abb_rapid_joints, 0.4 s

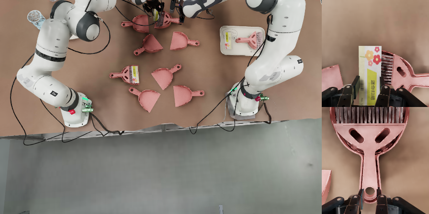R joints 10 38 22 -110 -17 149 -36, 538 -179 20, 2 10 -99, 98 -21 0, 24. L joints -37 55 -7 -70 0 133 -32, 583 -14 57, 5 -17 -98, -16 -97 16, 39. Camera -315 8 1161, 22 -1 -98, -7 -100 -1
T_ROB_R: MoveAbsJ [9.8,37.8,22.0,-109.9,-17.0,148.7,-36.0], vmax, fine, tool0;
T_ROB_R: g_MoveTo 24.0;
T_ROB_L: MoveAbsJ [-37.1,54.7,-7.1,-70.1,0.0,133.1,-31.7], vmax, fine, tool0;
T_ROB_L: g_MoveTo 38.9;

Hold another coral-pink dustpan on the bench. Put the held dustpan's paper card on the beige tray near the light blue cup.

T_ROB_R: MoveAbsJ [8.3,39.7,22.9,-107.0,-17.1,146.4,-42.7], vmax, fine, tool0;
T_ROB_R: g_MoveTo 0.3;
T_ROB_L: MoveAbsJ [-31.3,40.3,-7.3,-92.0,-1.4,138.3,-28.2], vmax, fine, tool0;
T_ROB_L: g_MoveTo 0.0;
